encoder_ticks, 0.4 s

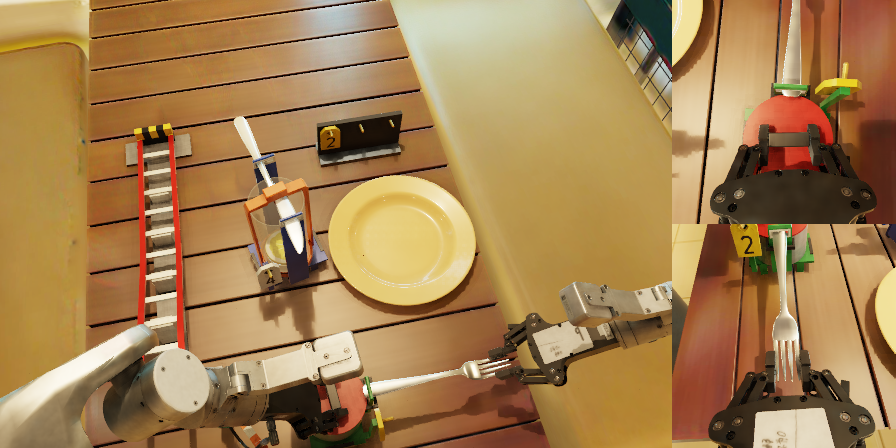R joints 38 78 -72 -102 46 -14 55, 284 -172 79, -2 87 -49, 100 1 -3, 21. L joints -63 66 89 -127 -46 34 -27, 279 54 88, 7 -64 -77, -100 -10 -1, 34. Camera 113 78 809, 49 -9 -87, -18 -98 0
2482,2940,1226,892,2566,1887,2671,21,1334,2802,3057,605,1526,2438,1739,34

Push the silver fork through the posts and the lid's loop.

2485,2924,1225,861,2550,1919,2637,0,1334,2802,3057,605,1526,2438,1739,0
